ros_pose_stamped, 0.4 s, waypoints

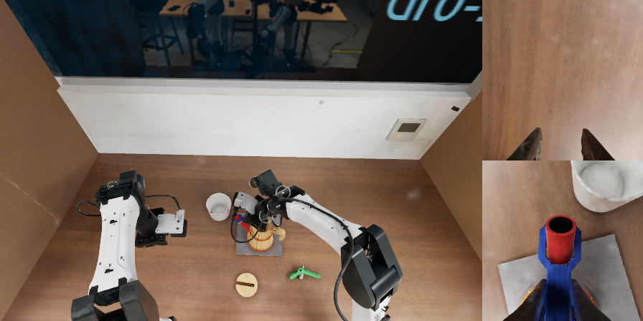R 359 56 125, 15 50 -86, 96 -29 0, 15. L 246 299 204, 3 -21 -98, -99 -11 -1, 26. Camera -45 70 889, 66 1 -75, 3 -100 1
right_pose: {position: {x: 0.3593, y: 0.0555, z: 0.1248}, orientation: {x: -0.773, y: -0.574, z: -0.215, w: 0.162}}
right_gripper: {position: 0.0149}
left_pose: {position: {x: 0.2459, y: 0.2992, z: 0.2037}, orientation: {x: 0.741, y: -0.664, z: 0.081, w: 0.067}}
left_gripper: {position: 0.0260}

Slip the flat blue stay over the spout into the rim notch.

right_pose: {position: {x: 0.3611, y: 0.0570, z: 0.1266}, orientation: {x: -0.772, y: -0.571, z: -0.220, w: 0.171}}
right_gripper: {position: 0.0000}
left_pose: {position: {x: 0.2454, y: 0.2995, z: 0.2033}, orientation: {x: 0.739, y: -0.665, z: 0.081, w: 0.064}}
left_gripper: {position: 0.0264}
